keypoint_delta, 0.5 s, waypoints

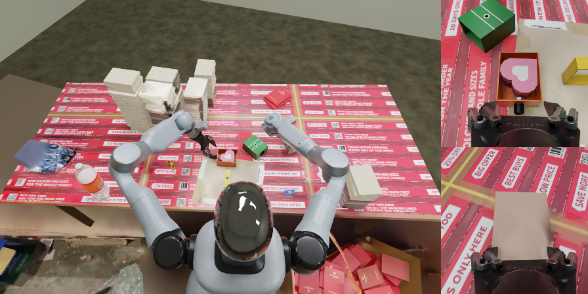R 380 1153 801, 47 87 16, 33 -1 -94, 81. L -48 1117 725, 50 87 -4, -8 0 -100, 80. Camera 1192, -1 83 56, 100 2 0

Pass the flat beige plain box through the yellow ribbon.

R473458429453499495478501607 L500500500500500505500500496
